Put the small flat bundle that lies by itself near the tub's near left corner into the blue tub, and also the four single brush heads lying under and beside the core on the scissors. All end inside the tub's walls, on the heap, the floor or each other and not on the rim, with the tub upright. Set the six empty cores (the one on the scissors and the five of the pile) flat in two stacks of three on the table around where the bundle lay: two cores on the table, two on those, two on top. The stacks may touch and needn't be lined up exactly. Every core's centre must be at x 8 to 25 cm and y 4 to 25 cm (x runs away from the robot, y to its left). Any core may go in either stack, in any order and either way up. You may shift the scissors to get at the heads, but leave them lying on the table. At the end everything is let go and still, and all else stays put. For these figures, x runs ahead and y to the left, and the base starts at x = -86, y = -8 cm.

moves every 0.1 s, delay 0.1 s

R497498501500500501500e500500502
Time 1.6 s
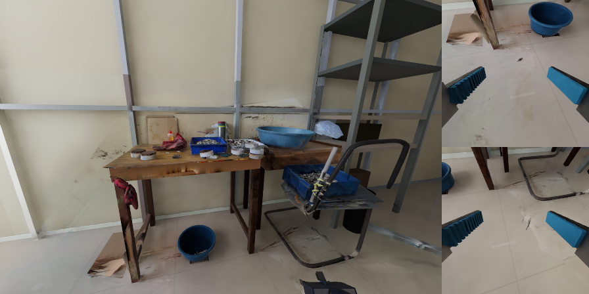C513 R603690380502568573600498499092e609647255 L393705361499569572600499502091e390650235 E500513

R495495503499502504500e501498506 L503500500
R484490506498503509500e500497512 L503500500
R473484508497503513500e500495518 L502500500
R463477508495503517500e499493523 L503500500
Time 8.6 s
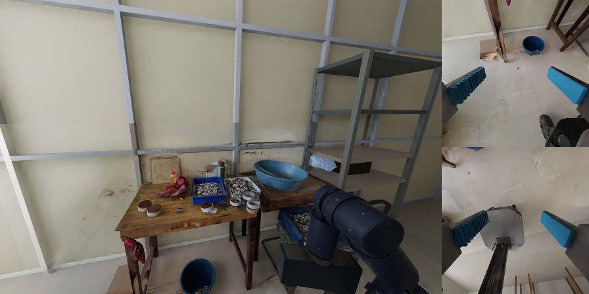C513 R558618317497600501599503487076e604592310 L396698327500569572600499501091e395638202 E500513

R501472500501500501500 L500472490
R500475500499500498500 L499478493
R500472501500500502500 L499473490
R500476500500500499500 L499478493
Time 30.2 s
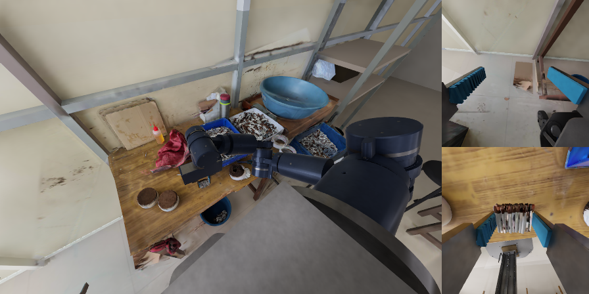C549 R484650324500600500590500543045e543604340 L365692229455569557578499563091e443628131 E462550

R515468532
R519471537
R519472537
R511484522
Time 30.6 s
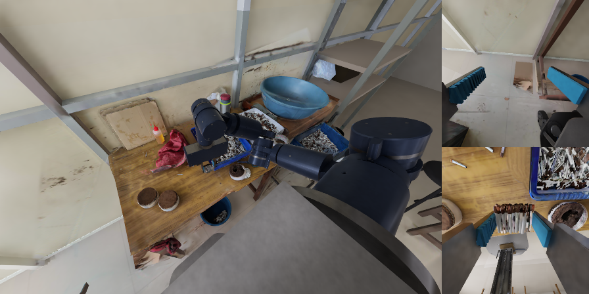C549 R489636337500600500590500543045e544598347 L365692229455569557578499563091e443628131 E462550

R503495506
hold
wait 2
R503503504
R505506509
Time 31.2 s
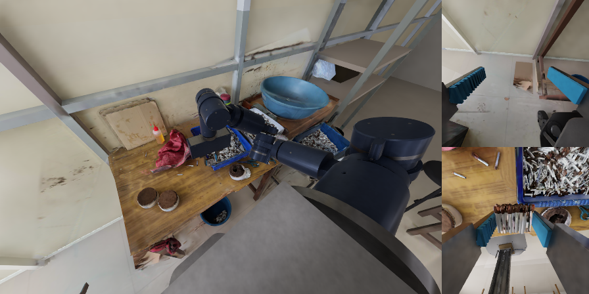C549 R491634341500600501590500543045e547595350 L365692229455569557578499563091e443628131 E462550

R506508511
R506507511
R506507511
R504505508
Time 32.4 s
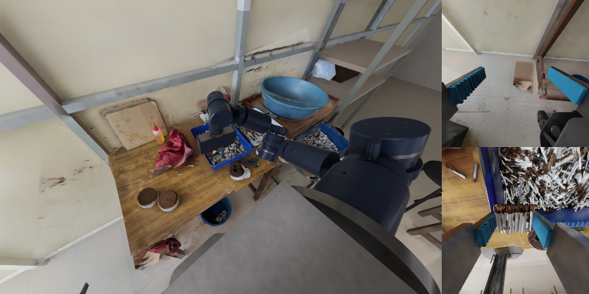C549 R498642354500600500590500543046e557598353 L365692229455569557578499563091e443628131 E462550

R506508510
R506507511
R506507511
R506507511
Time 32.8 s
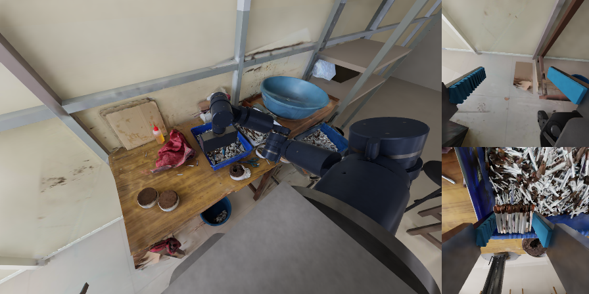C549 R500646358500600500590500543046e561599354 L365692229455569557578499563091e443628131 E462550

R505507511
R505507511
R506507510e503505497
R506507511e503506496
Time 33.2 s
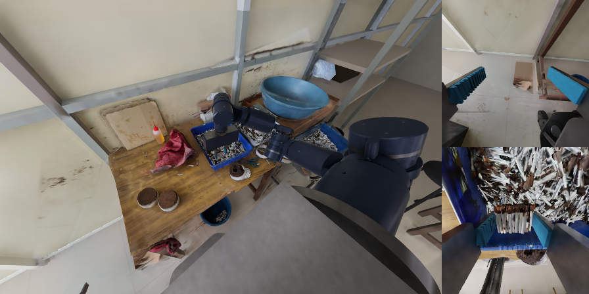C549 R502649363500600500590500543046e564599354 L365692229455569557578499563091e443628131 E462550

R503505506500500499516
R501501501500500500516
R500499500500500500505
hold
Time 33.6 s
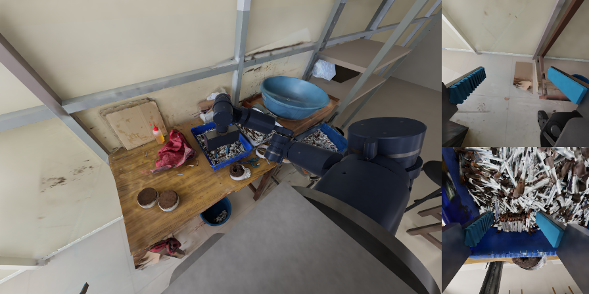C549 R503650365500600500590500543061e564601353 L365692229455569557578499563091e443628131 E462550

hold
hold
R502488500500501500467
R504475501500501500467
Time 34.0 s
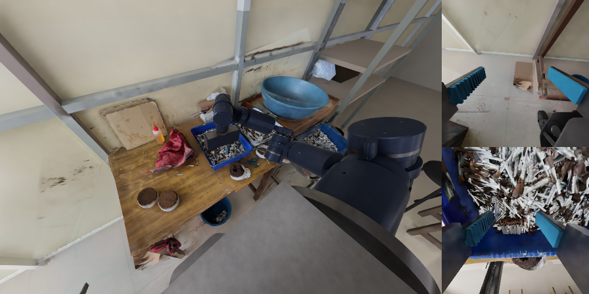C549 R504650365500600500590499543052e565600353 L365692229455569557578499563091e443628131 E462550

R518471506500505500485
R532472510500510500500
R538473512500511500500
R538473512500511500500
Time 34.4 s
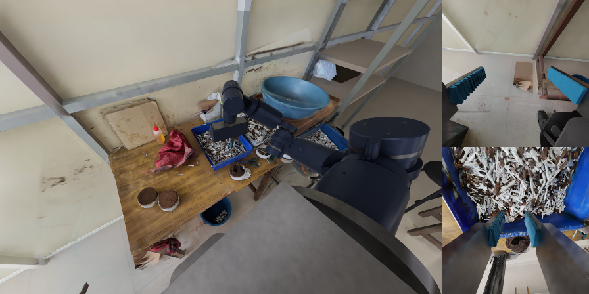C549 R513638368501600500594500534029e569597356 L365692229455569557578499563091e443628131 E462550

R539473512500511500500
R539473511500511500500e532481511
R538473511500511500500e535477511
R539473512500511500500
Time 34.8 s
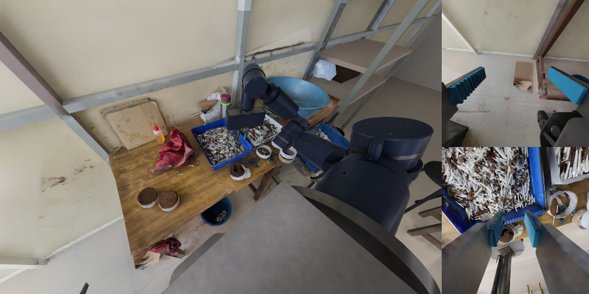C549 R529627373500600500598500517028e580592360 L365692229455569557578499563091e443628131 E462550

R539473512500511500500
R539473512500511500500
R522484507501506500500e522482503
R505495502e513488502
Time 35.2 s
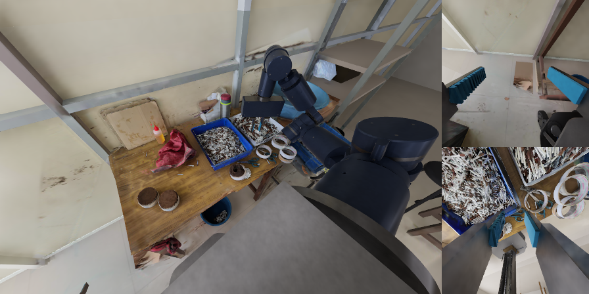C549 R544616378500600500600500503028e590586362 L365692229455569557578499563091e443628131 E462550

hold
hold
hold
R504505501498500500500e505503498
R514517502496501502500e520510492
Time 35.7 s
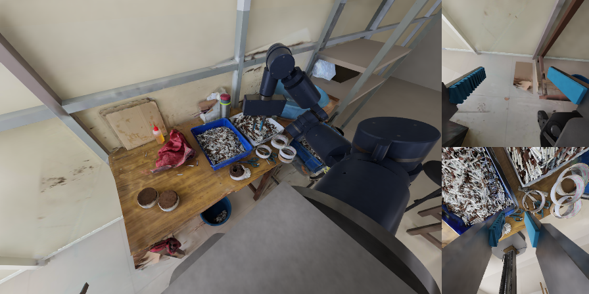C549 R545616378500600500600500502028e595584362 L365692229455569557578499563091e443628131 E462550

R529531503495502504500e539516482
R545540506495502504500e554517474
R560541508497502502500e561510467
R570535510500503500500e562500463
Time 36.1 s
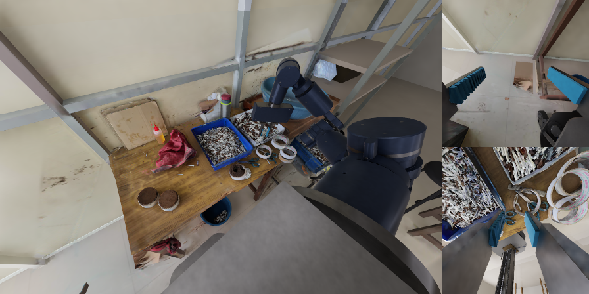C549 R559629380495600493600505501028e611589355 L365692229455569557578499563091e443628131 E462550

R574526512503502498500e558490464
R570516513504500496500e548482468
R556507511504499495500e534480476
R535501507503499496500e520486486
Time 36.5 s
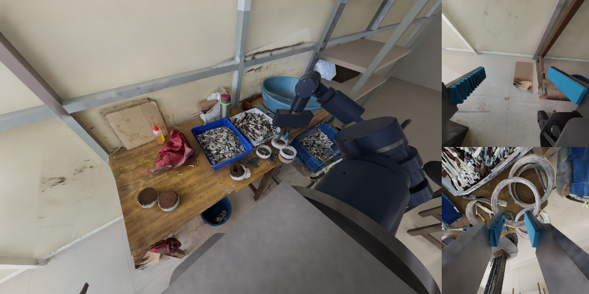C549 R588639386498600497600503501028e633586342 L365692229456569557578499563091e443628131 E462550

R514500502e508494494
R503500501
R500500500
hold
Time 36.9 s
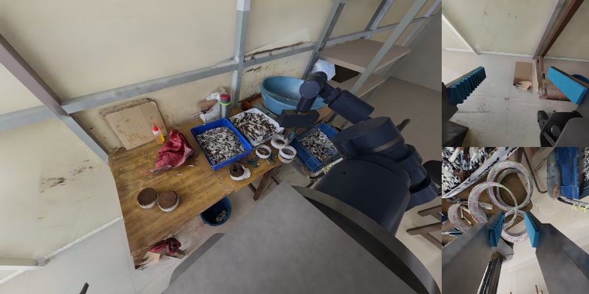C549 R594640387500600499600500501028e637583339 L365692229455569557578499563091e443628131 E462550

hold
R502505501
R503511502
R503509501
R502509500
R501512500
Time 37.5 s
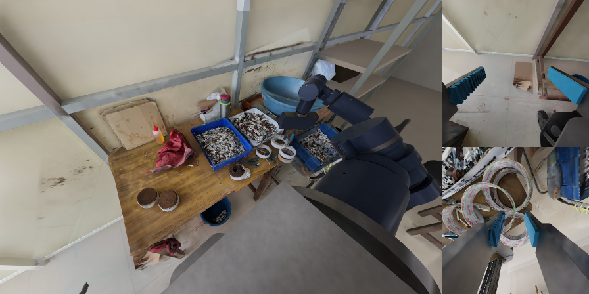C549 R595643388500600499600500501028e638583338 L365692229455569557578499563091e443628131 E462550

R501514500
R501514500
R501508500500500500471
R500502500500500500471
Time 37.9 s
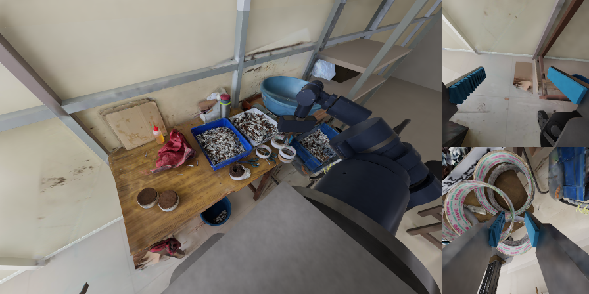C549 R595648388500600499600500501019e638584337 L365692229455569557578499563091e443628131 E462550

R500500500500499500489
hold
hold
hold
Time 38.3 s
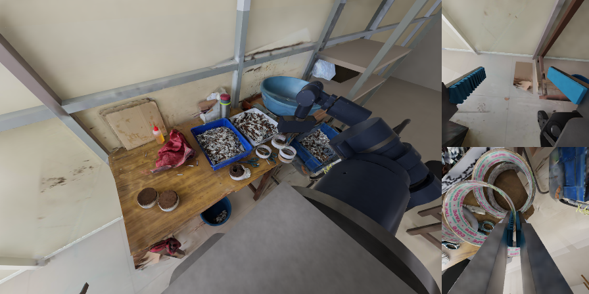C549 R595648388500600499600500502004e638584337 L365692229455569557578499563091e443628131 E462550

R496485498
R493470497
R478466490
R464468482
R459469479
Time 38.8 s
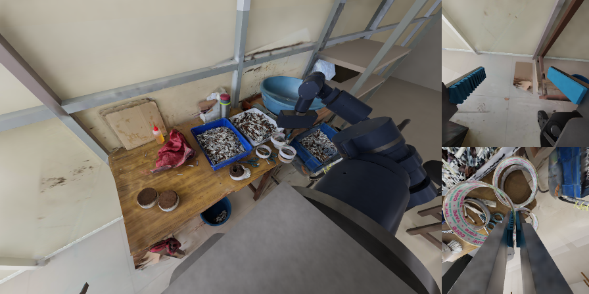C549 R589637384500600499600500501004e634584341 L365692229455569557578499563091e443628131 E462550

R459469479
R459469479
R459469479e469491526
R458469480e468484527
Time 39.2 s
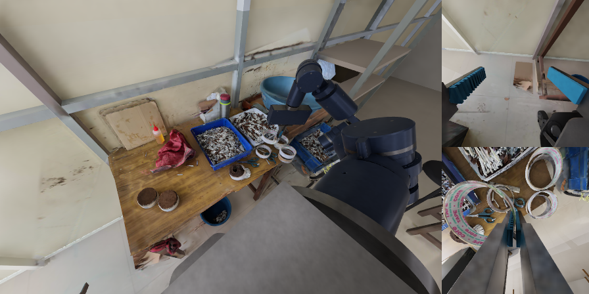C549 R572624374500600499600500501004e621586351 L365692229455569557578499563091e443628131 E462550

R459468480
R476481488
R493495497
R500500500
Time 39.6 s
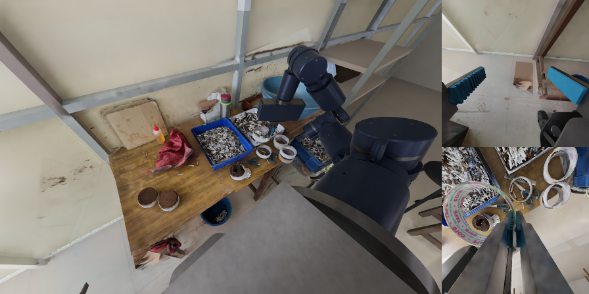C549 R559615368500600500600500502004e610581359 L365692229455569557578499563091e443628131 E462550

hold
hold
R496501500e497501501
R483506500499498501497e487504504
R465513499497495501497e473508507
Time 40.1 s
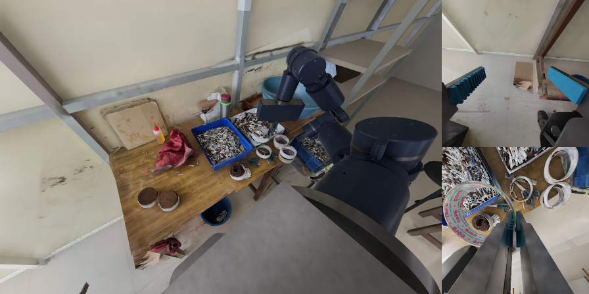C549 R557615368500600500600500503004e607582359 L365692229455569557578499563091e443628131 E462550

R449519496496493501497e458512509
R436523491496491501497e447514508
R426526484497489501497e438515504
R421528477498487500497e432514498
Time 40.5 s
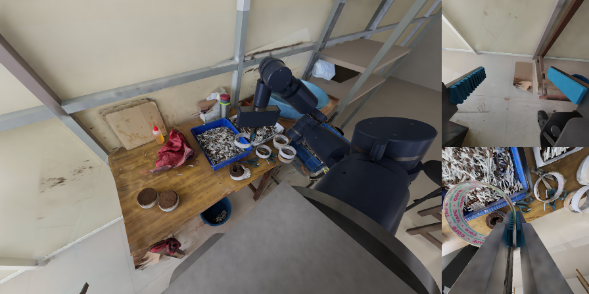C549 R534624365499600494599502514004e589586362 L365692229455569557578499563091e443628131 E462550

R419528470499486500497e428513492
R419526464501486500497e428511485
R424523458503486500497e431508479
R431519456504486501497e438505474
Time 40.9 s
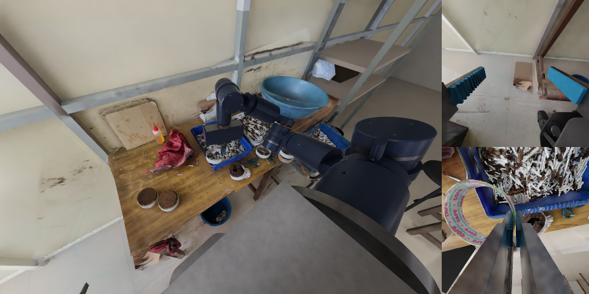C549 R501635351501600495594501533004e560591357 L365692229455569557578499563091e443628131 E462550

R440514458504487501497e447503473
R452510463504489501497e457501474
R465507470504491501497e469500479
R480504482502495501497e483500487
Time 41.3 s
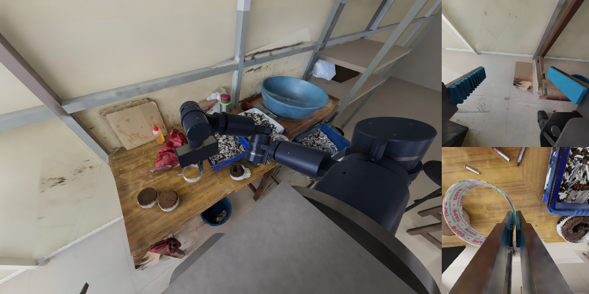C549 R478641335500600501587500549004e540593347 L365692229455569557578499563091e443628131 E462550

R493501493e494500495
hold
hold
hold
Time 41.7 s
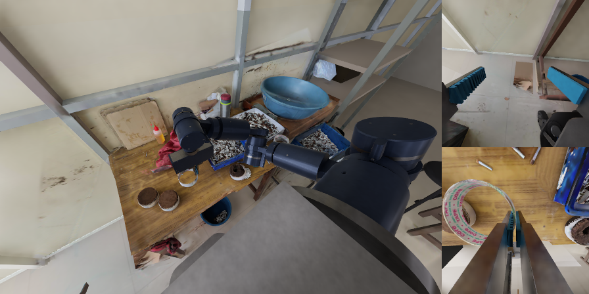C549 R475642331499600502586500552004e536593344 L365692229455569557578499563091e443628131 E462550

hold
R500506500
R500512500
R500514500
R500512500501500500497e501515490
R500512500e501517488
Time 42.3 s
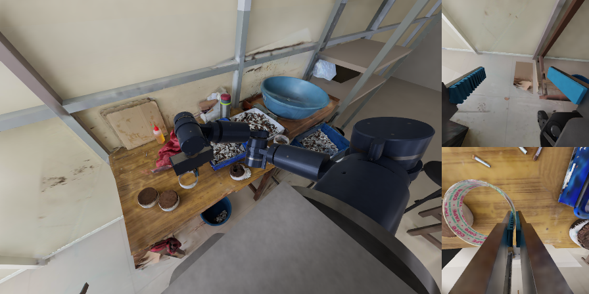C549 R475646332499600502586500552004e537595343 L365692229455569557578499563091e443628131 E462550

R500514499
R500514500
R500514501501500501497
R500514500
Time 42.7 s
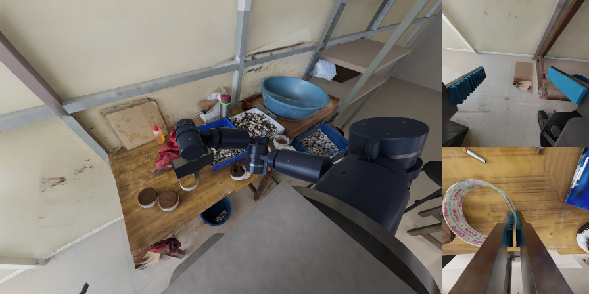C549 R475652331499600503586500552004e538600340 L365692229455569557578499563091e443628131 E462550

R501512500e503511492
R500512500e502511492
R500513499
R500510500
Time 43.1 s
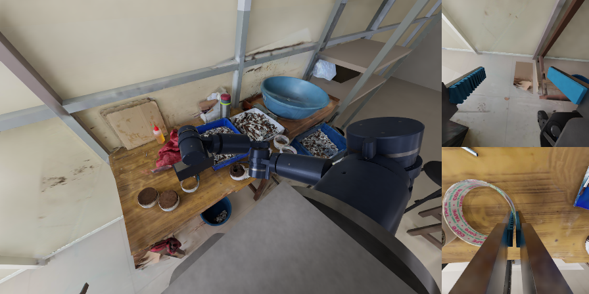C549 R475657332498600503586500552004e540604338 L365692229455569557578499563091e443628131 E462550

R500506500
R500504500
R500502500500500500525
R500500500500500500525
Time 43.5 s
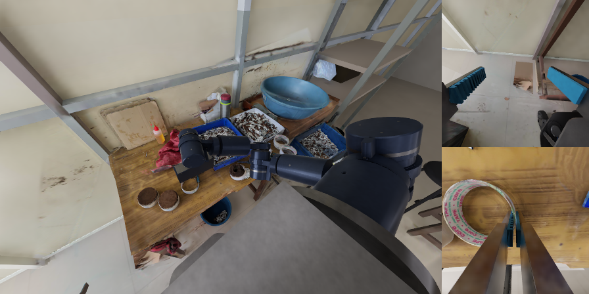C549 R474660331498600503586500552009e540605337 L365692229455569557578499563091e443628131 E462550

R500500500500500500512
hold
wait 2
R501483500
R501467500
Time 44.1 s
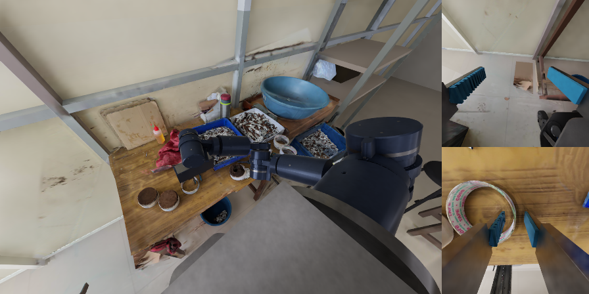C549 R475659331498600503586500552028e540605337 L365692229455569557578499563091e443628131 E462550

R516463506
R534465512e514499512
R542467516499500499500e521499516
R544469516
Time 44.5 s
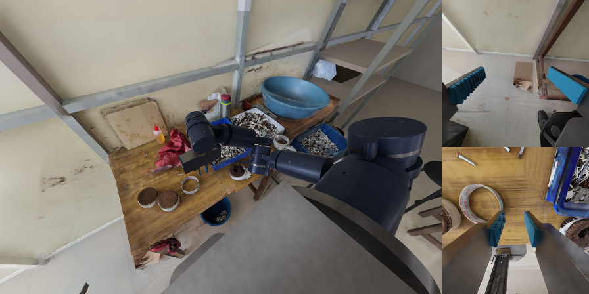C549 R484644335498600503585500552028e543602342 L365692229455569557578499563091e443628131 E462550

R544469517
R544469516499500500500
R544469516e530481527
R544469517499501499500e534475530
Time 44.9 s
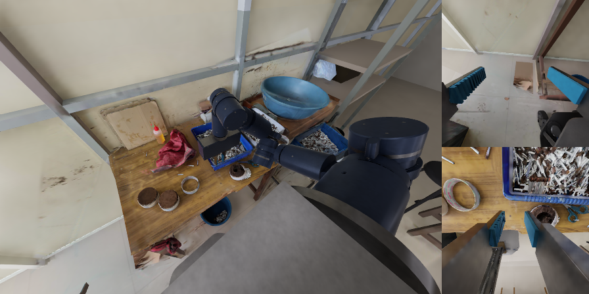C549 R503631342499600501585500552028e552600349 L365692229455569557578499563091e443628131 E462550

R545469518
R544469516
R525482509e523482514
R507495503e510491506
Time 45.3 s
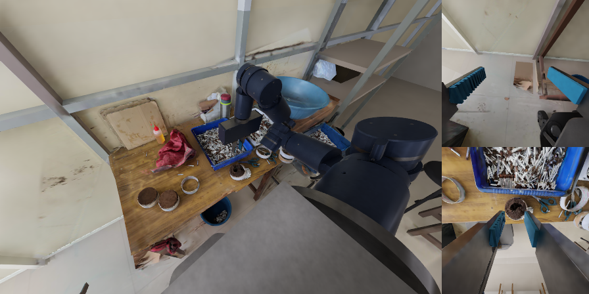C549 R520619349500600501586500552028e564592359 L365692229455569557578499563091e443628131 E462550

hold
hold
hold
R502503502498501500500e505502500
R509513509493505501500e521509498
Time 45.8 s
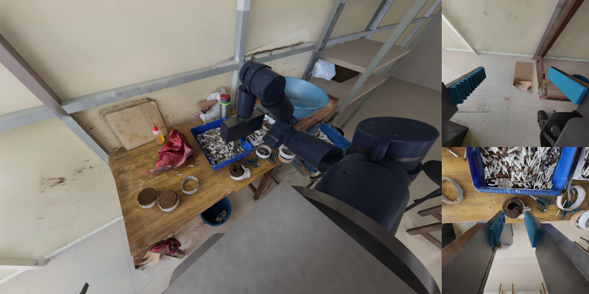C549 R521619349500600500586500551028e568591360 L365692229455569557578499563091e443628131 E462550

R521525519489510503500e543517495
R536535530488515504500e561521490
R553541542490518503500e574518483
R572543551494520502500e582509477
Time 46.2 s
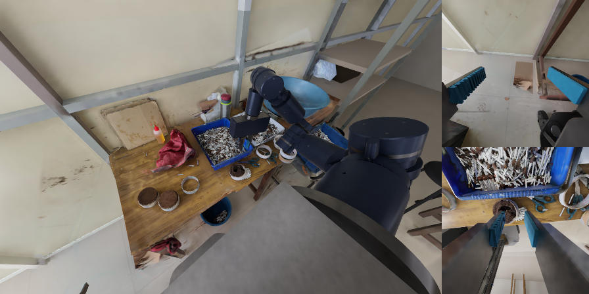C549 R532630359494599486592511537028e587596357 L365692229455569557578499563091e443628131 E462550

R592539556500521500500e584498471
R608530556505519497500e579487468
R614518551508515493500e568478469
R607506541509512491500e554473473
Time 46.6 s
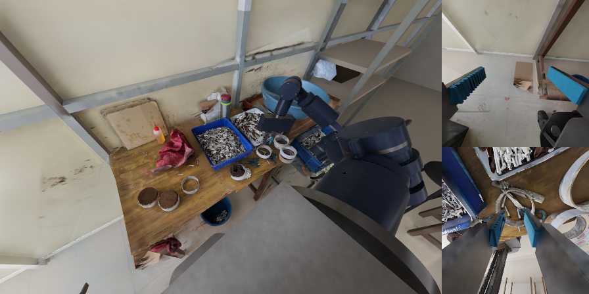C549 R571645383491599489599510511028e620595346 L365692229455569557578499563091e443628131 E462550

R586497530508508492500e538475479
R553495517505504494500e521483488
R520497506502501498500e508493496
R504499501
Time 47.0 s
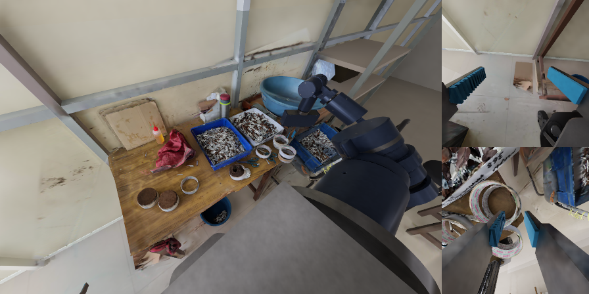C549 R601645395500600500600500502028e635587339 L365692229455569557578499563091e443628131 E462550

hold
hold
hold
R501506501
R502512502
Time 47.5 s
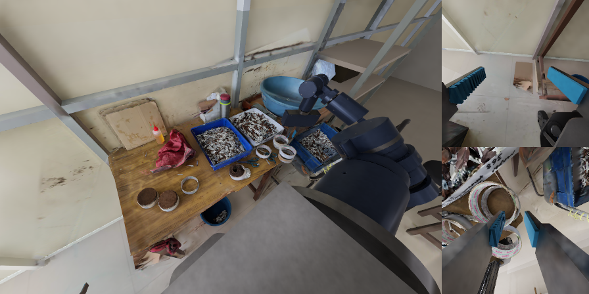C549 R601645395499600500600501502028e635587339 L365692229455569557578499563091e443628131 E462550

R502511502
R501511501
R500513501
R501514500
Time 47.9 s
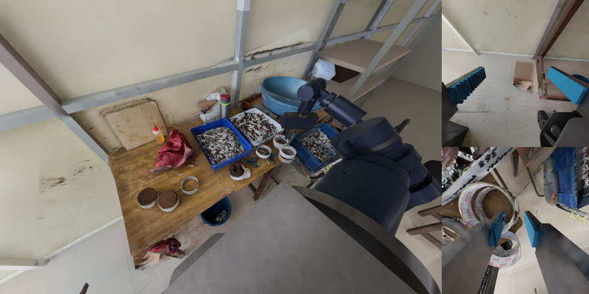C549 R602650396499600500600501502028e635588338 L365692229455569557578499563091e443628131 E462550

R501514500
R500509500
R500503500500500499472
R500501500500500499472
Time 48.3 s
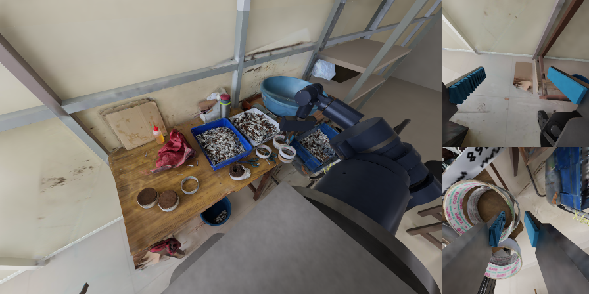C549 R602654396500600500600501502019e635590337 L365692229455569557578499563091e443628131 E462550

R500500500500500500490
hold
hold
hold
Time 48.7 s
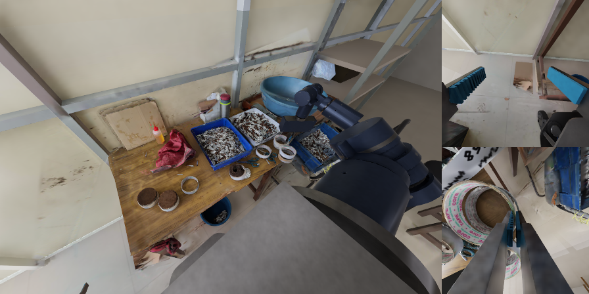C549 R602655396500600500600500502004e635590337 L365692229455569557578499563091e443628131 E462550

R497485498
R494471496
R480467488
R466468480
R461469477
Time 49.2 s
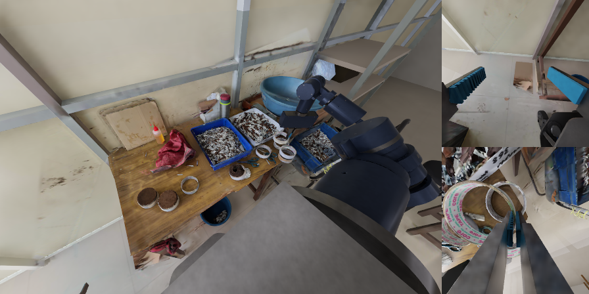C549 R596644392500600500600500501004e633588340 L365692229455569557578499563091e443628131 E462550

R460469478
R460470478
R460470477
R460469477e476489523
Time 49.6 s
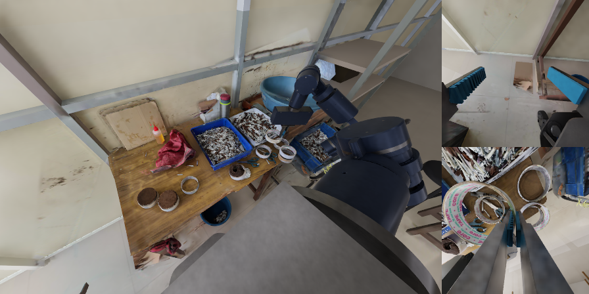C549 R579631382500600500600500501004e625589347 L365692229455569557578499563091e443628131 E462550

R460469478e475483524
R461468478
R460468477
R477482487e481486514
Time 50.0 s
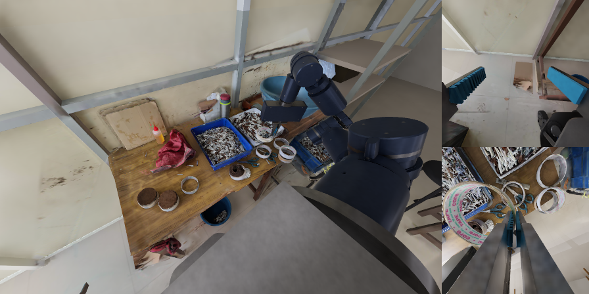C549 R563618371500600500600500501004e613585356 L365692229455569557578499563091e443628131 E462550

R493495498e501490503
hold
hold
hold
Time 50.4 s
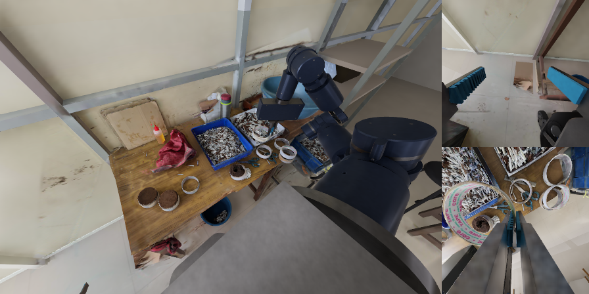C549 R559615369500600500600500502004e608582359 L365692229455569557578499563091e443628131 E462550

R495502499e497501501
R482506499498498501497e487504504
R465513498496495501497e472508507
R449519495496492501497e459511508
R436523490496490501497e447514507
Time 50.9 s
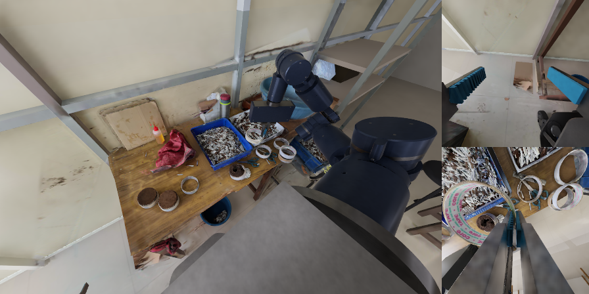C549 R548619368500600497600501507004e599584361 L365692229455569557578499563091e443628131 E462550

R426526484496489501497e438514503
R420528476497488500497e432514498
R419528468499487500497e429512491
R420526462501486500497e429510484
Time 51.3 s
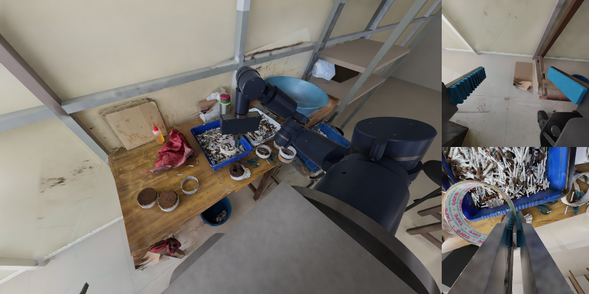C549 R517630360500600492597502523004e574590360 L365692229455569557578499563091e443628131 E462550

R425523458502485500497e432507478
R432519456503486500497e438504474
R441515457504488501497e446502473
R452511462504489501497e457501474
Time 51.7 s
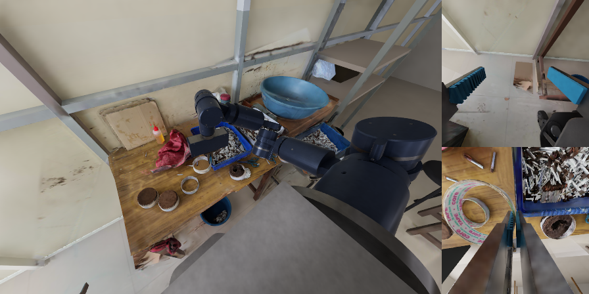C549 R487639342501600496590501543004e547593352 L365692229455569557578499563091e443628131 E462550

R466507471503492501497e469499479
R480503482502495501497e482499487
R492501493e493499495
hold
